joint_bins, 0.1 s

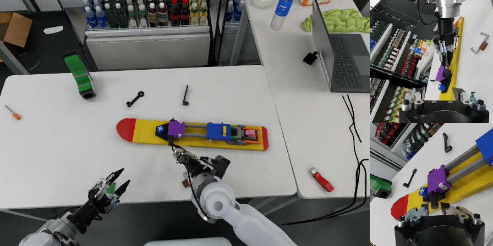R joints -48 69 -17 109 85 -5 48, 513 62 66, 74 44 -50, -7 -70 -71, 25. L joints 153 -8 -71 -122 13 -10 -25, 386 219 136, 77 -60 -23, -40 -18 -90, 56. Camera 168 37 896, 47 -1 -88, -3 -100 0

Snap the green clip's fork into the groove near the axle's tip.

128 128 128 128 128 128 128 66 121 119 136 124 120 128 134 156
